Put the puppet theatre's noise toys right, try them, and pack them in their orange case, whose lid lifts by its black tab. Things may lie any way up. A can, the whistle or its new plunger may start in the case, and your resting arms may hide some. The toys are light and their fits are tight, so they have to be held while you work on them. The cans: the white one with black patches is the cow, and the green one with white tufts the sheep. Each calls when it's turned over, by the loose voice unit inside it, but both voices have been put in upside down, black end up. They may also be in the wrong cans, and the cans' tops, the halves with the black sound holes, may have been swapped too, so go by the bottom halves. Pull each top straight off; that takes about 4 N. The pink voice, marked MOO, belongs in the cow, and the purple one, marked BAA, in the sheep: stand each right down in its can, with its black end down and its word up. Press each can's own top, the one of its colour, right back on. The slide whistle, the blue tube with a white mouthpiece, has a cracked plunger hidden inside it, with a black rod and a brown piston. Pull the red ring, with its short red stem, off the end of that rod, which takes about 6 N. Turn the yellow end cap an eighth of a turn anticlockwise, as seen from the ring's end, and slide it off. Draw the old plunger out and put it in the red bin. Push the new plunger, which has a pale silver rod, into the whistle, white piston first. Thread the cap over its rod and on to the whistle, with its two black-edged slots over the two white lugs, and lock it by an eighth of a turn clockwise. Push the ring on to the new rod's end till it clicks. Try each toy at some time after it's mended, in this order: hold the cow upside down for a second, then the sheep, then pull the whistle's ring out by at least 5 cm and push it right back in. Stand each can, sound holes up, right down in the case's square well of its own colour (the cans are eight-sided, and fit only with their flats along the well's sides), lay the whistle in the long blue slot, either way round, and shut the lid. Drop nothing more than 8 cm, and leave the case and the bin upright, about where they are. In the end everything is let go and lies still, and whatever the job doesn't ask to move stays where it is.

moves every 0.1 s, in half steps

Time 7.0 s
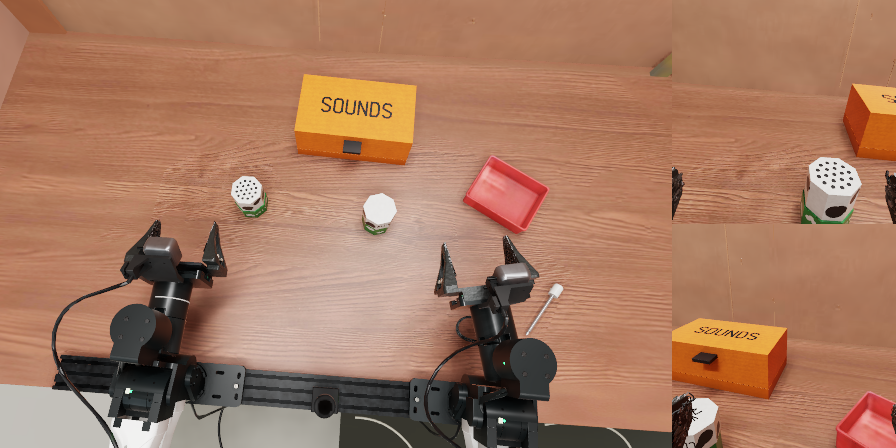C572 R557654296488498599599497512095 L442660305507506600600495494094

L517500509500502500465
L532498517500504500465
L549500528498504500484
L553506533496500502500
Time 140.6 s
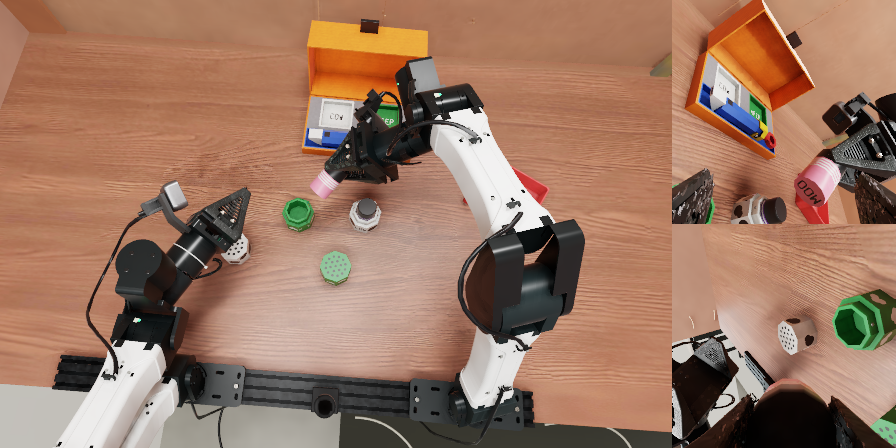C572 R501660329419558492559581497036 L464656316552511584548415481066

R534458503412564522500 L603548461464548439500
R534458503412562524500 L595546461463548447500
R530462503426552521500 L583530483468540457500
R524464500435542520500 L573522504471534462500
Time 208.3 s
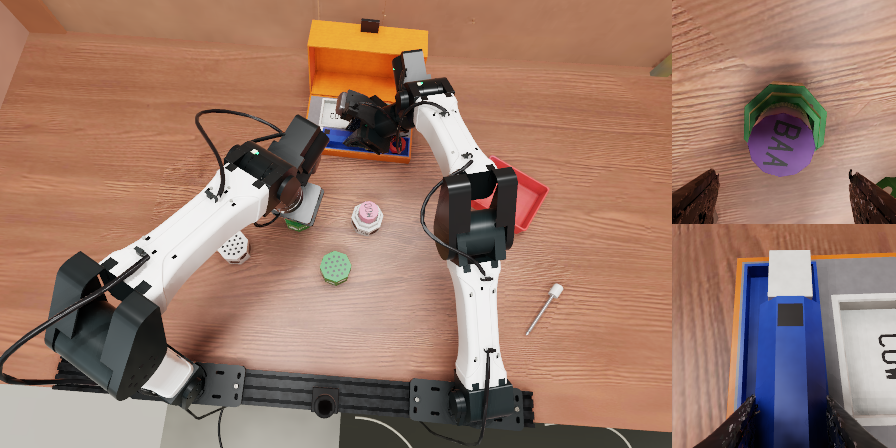C572 R509696366431572511515500599032 L483680320505597522595502469061

R502494502502502498492
R502494502502502498492
R502494502502502498492
R502494502
R502494502
R502494502
R502494502
R502494502
R502494502
R502494502
R502494502
R502494502
R502494502
R502494502
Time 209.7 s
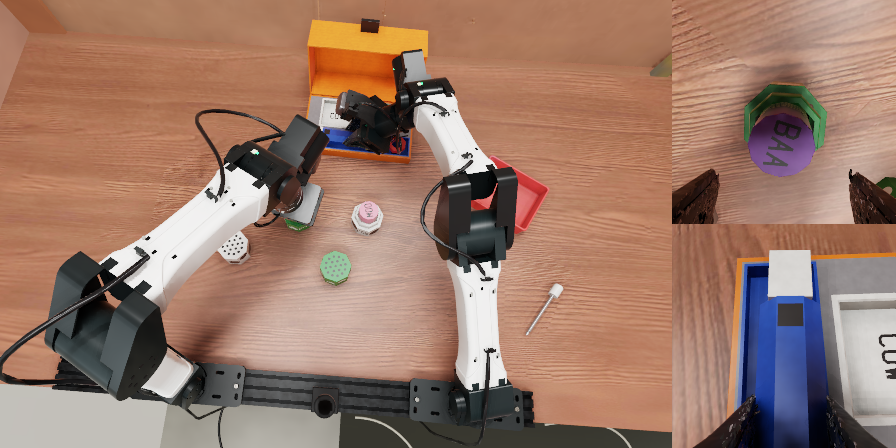C572 R509696366431572511515499599032 L483680320505597522595502469061

R502494502
R502496502
R501450508510500501490
R499402512520500502490
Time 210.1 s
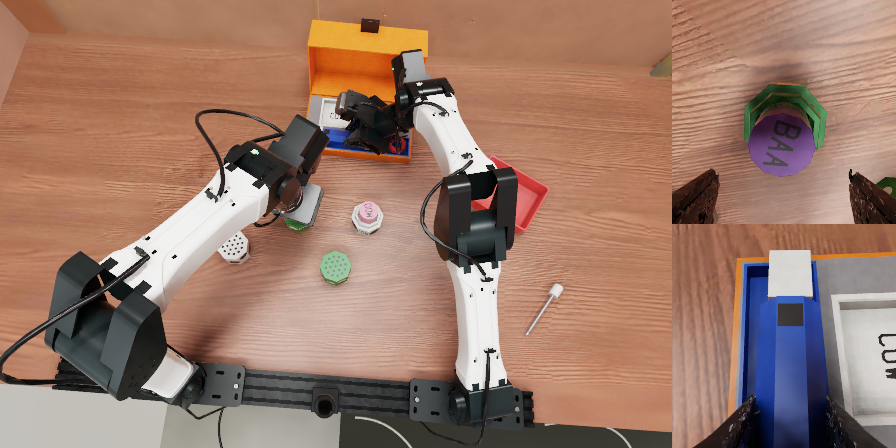C572 R509695366432572511516499599032 L483680320505597522595502469061

R499382514524500504490
R497370512527500508490
R495404507519498508490
R494448501509496507490
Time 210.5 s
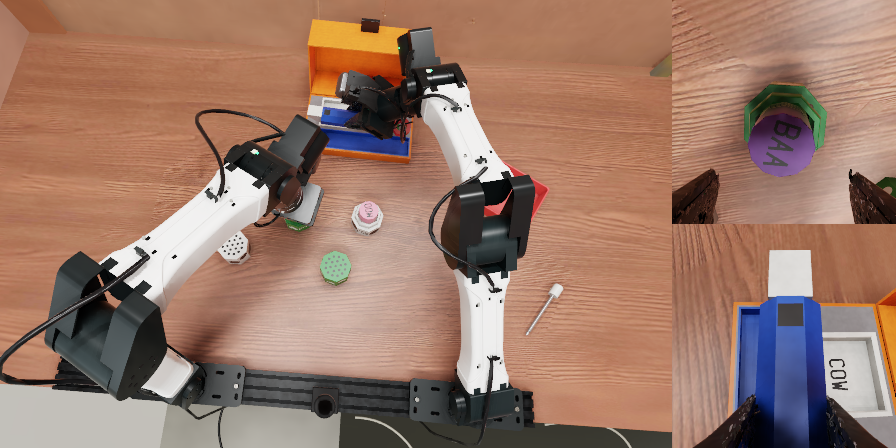C572 R509680368432571521517488598032 L483680320505597522595502469061

R496480498503496506490
R496486500503496506490
R496512498496496504490
R498540496490496505490
R498540496490496505490
R496536496490496505490
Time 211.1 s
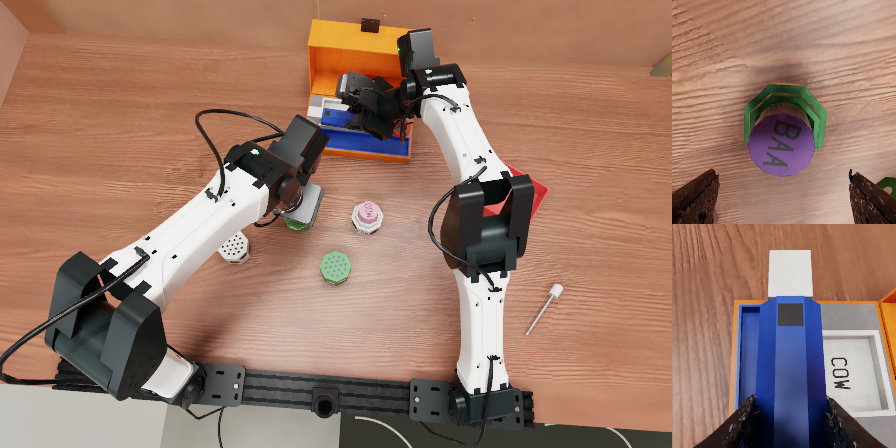C572 R509681368433571520517488598032 L483680320505597522595502469061

R494528497492496505490
R494518499494496505490
R496514498497496506490
R496514500497496506490
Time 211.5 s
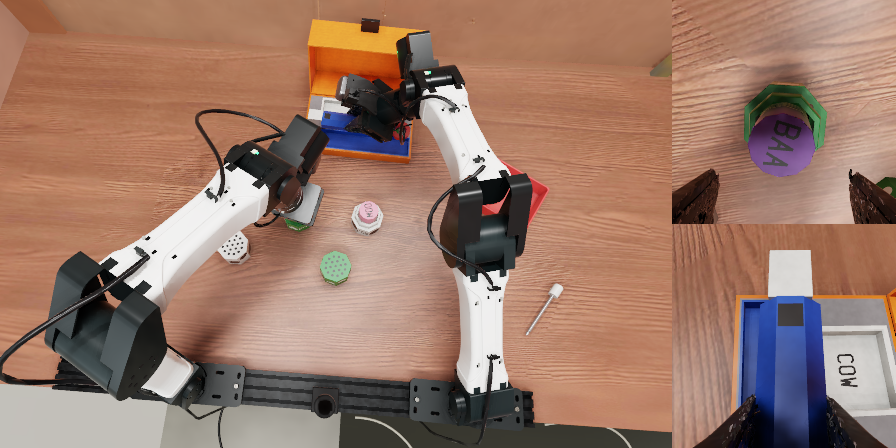C572 R509683367433572519517490598032 L483680320505597522595502469061

R494514501497496506490
R494514499497496506490
R494514501497496506490
R494514499497496506490
R494514501497496506490
R494514501497496506490
R494514501497496506490
R494514501497496506490
R510488495494500505490
R523458492494502505490
R536438471503502506490
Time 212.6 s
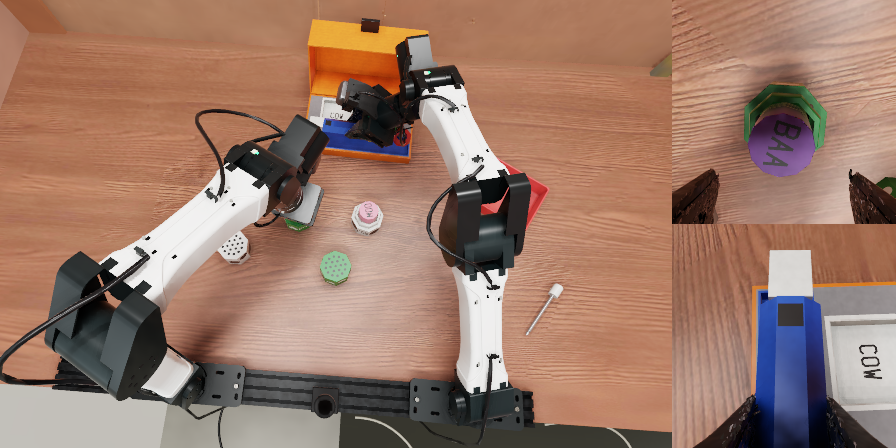C572 R509685364434573514517497599032 L483680320505597522595502469061

R546426458512502505490
R559424418510504505490
R559418398512504505490
R560430382510504505490
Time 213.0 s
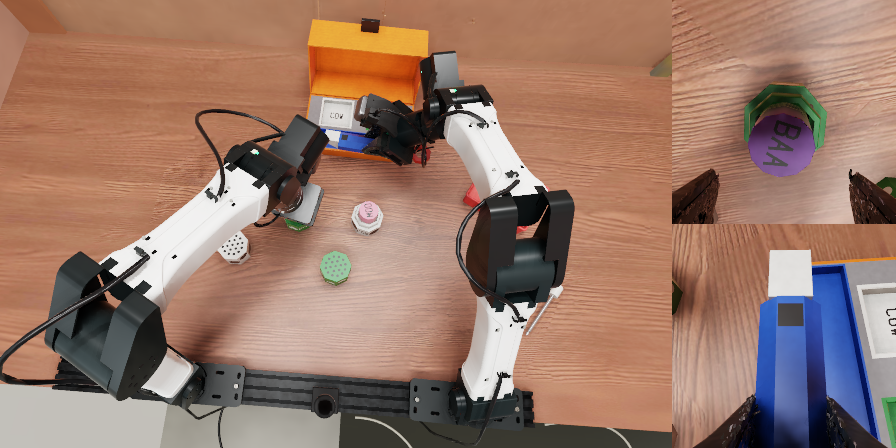C572 R519679350434573517521497598032 L483680320505597522595502469061

R557446374506504503490
R553468369504504504490
R548480367504504504490
R544492368504504504490
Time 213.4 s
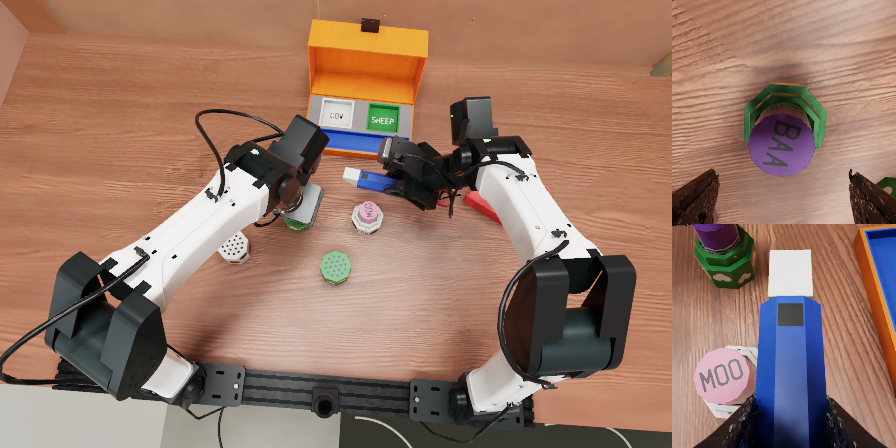C572 R527676327435574518525499597032 L483680320505597522595502469061

R540500368507504505490
R537514370507504505490
R533524369505504506490
R527532371504504504490
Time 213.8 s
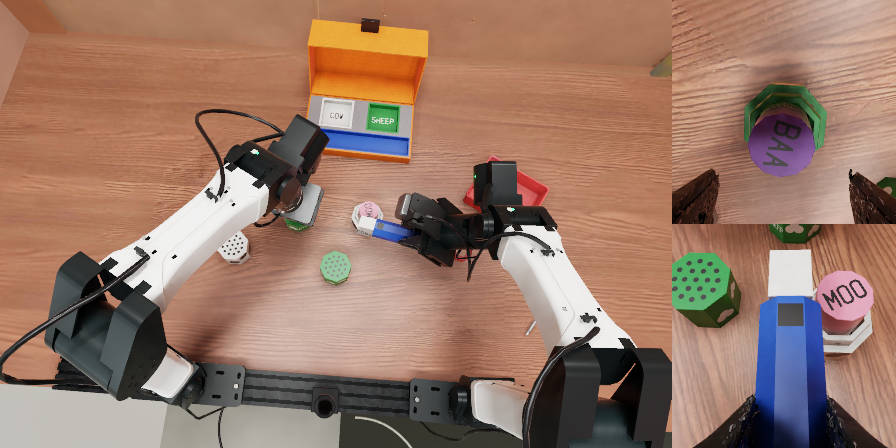C572 R534681303436574520530500595032 L483680320505597522595502469061

R523538371504504504490
R519546374503504506490
R517554374501502506490
R508564413501500506490
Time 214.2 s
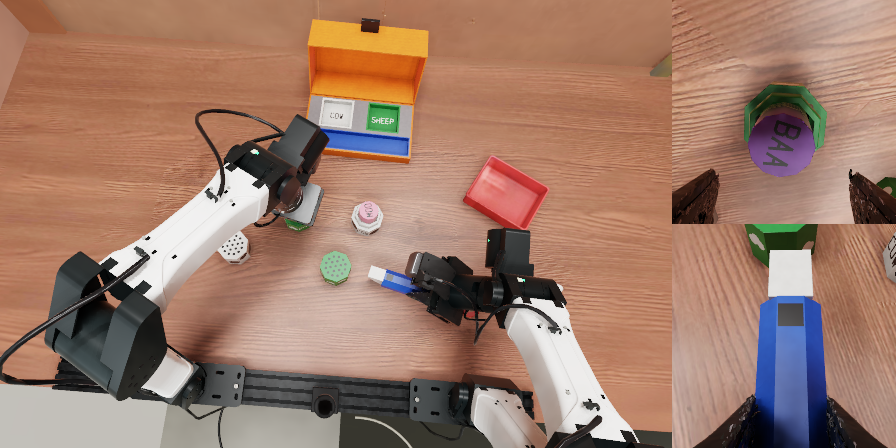C572 R538691282437575521534503594032 L483680320505597522595502469061

R502568452503496506490
R498554482505496506490
R497540486501498506490
R495520490501498506490
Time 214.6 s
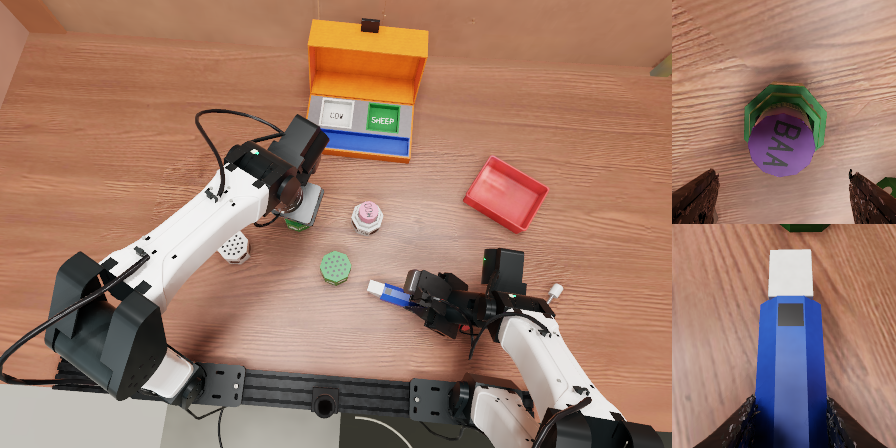C572 R538699279435573522533501594032 L483680320505597522595502469061

R499514486
R497510486498498500490
R495506486
R495506486
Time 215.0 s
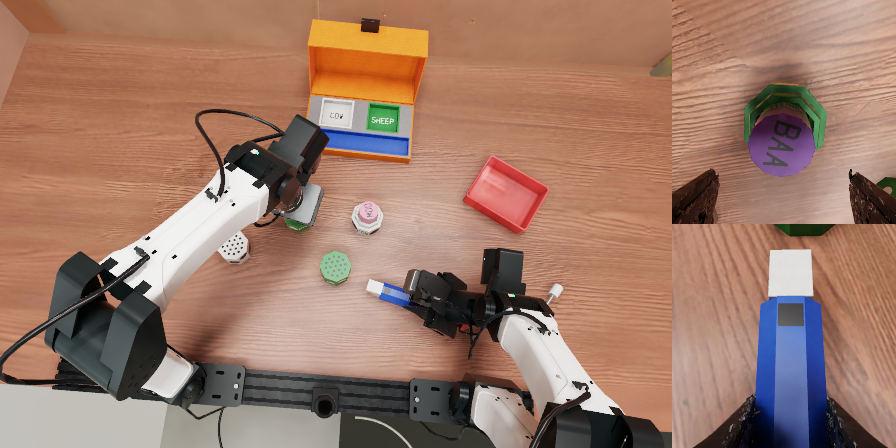C572 R537699279434572522533501594032 L483680320505597522595502469061

R497506486
R497506488
R499506488
R499506488
R499506488
R499506488
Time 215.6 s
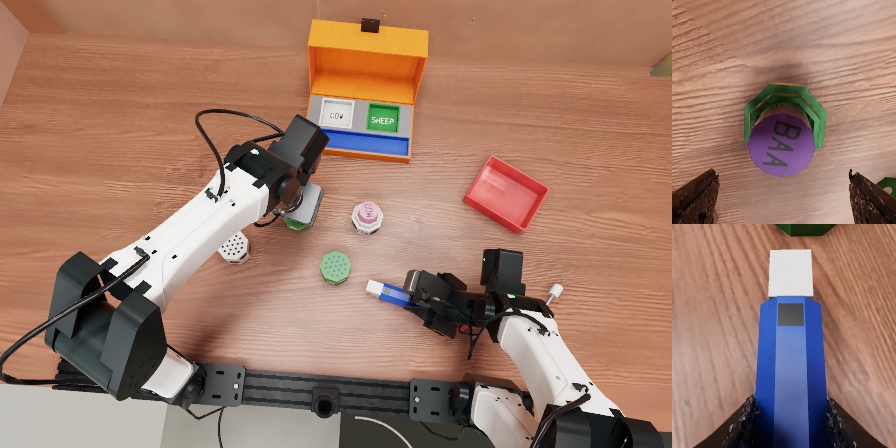C572 R537699279434572522533501594032 L483680320505597522595502469061

R499506488
R499506490
R499506492
R499506492
R499506492
R499506492
R499506492
R499506492
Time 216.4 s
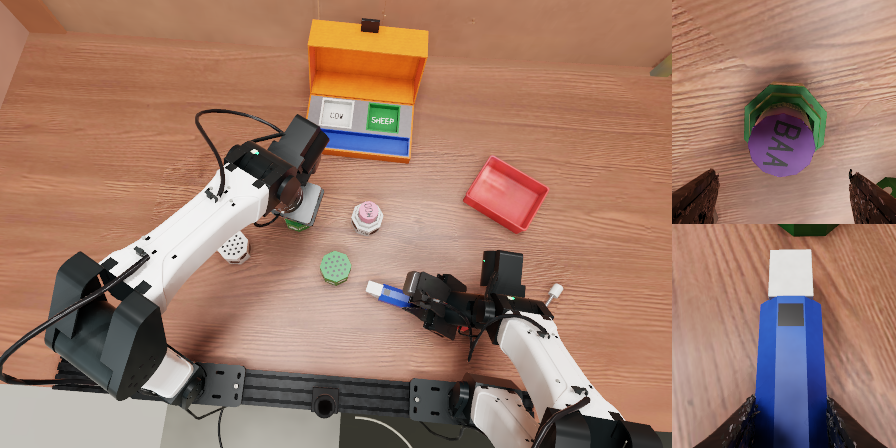C572 R537699279434572522533501594032 L483680320505597522595502469061

R499506492
R499506494
R500506496
R502504496
R502504496
R502504496
R502504498
R502504498
R502504498
R502504498
R502504498
R502504498
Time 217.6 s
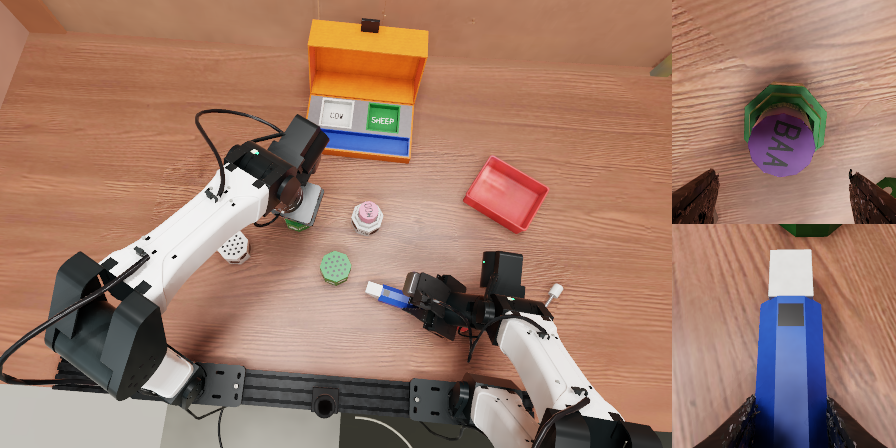C572 R537699278434572522533501595032 L483680320505597522595502469061

R502504498500498498531 L489504469501484506524
R502504498500498498531 L478506438499468512524
R515484507506500497518 L456512414506440520511
R527460516510502499500 L443520401512422525500
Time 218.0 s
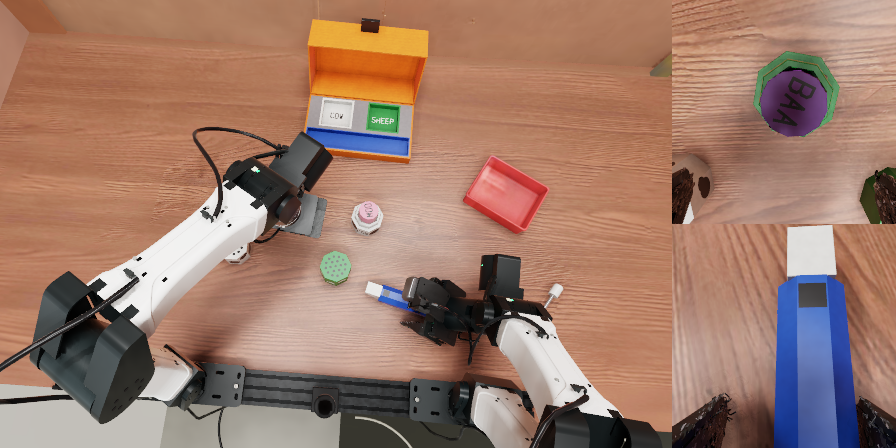C572 R537701276435574518532505595062 L481679315499597525598505481085

R542440520516500501500 L425524404526408526500
R553424531524498500500 L416520413541402527500
R551430532526494496500 L411512424556402519500
R549442530527492492500 L410506432568406514500
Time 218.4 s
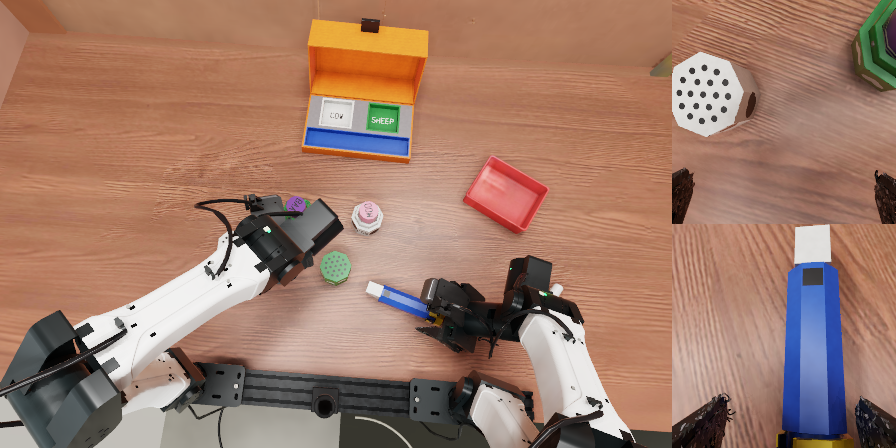C572 R544693272435574516534510593062 L470682297473590535594516531085

R535458531525494492500 L416506457569416508500
R525470532523496492500 L426510484570428502500
R508476525518496498500 L443528511550450500500
R498478520514498505500 L458540526530472501500
